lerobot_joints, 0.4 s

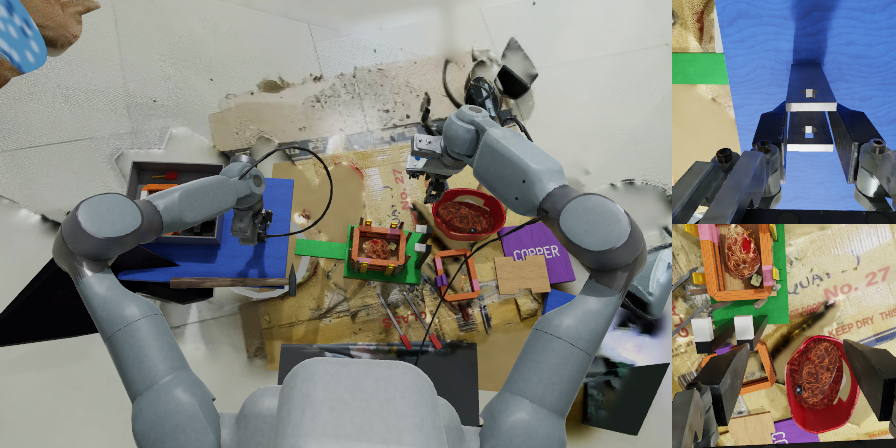R joints 38 64 -101 66 48 -25 -55, 583 -183 331, 0 9 -100, 100 -5 0, 64. L joints -30 -55 105 -79 29 -36 34, 493 240 216, 0 -1 -100, 2 100 -1, 26. Camera 71 31 1518, 33 1 -95, 6 -100 1
{"right_j1.pos": 37.6, "right_j2.pos": 63.8, "right_j3.pos": -101.0, "right_j4.pos": 65.8, "right_j5.pos": 48.3, "right_j6.pos": -25.0, "right_j7.pos": -55.1, "right_grip.pos": 63, "left_j1.pos": -30.3, "left_j2.pos": -55.0, "left_j3.pos": 104.9, "left_j4.pos": -79.2, "left_j5.pos": 28.9, "left_j6.pos": -35.6, "left_j7.pos": 34.5, "left_grip.pos": 25}

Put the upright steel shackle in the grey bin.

{"right_j1.pos": 37.6, "right_j2.pos": 63.8, "right_j3.pos": -101.0, "right_j4.pos": 65.8, "right_j5.pos": 48.3, "right_j6.pos": -25.0, "right_j7.pos": -55.1, "right_grip.pos": 62, "left_j1.pos": -30.5, "left_j2.pos": -55.1, "left_j3.pos": 105.0, "left_j4.pos": -78.8, "left_j5.pos": 28.8, "left_j6.pos": -36.1, "left_j7.pos": 34.4, "left_grip.pos": 0}
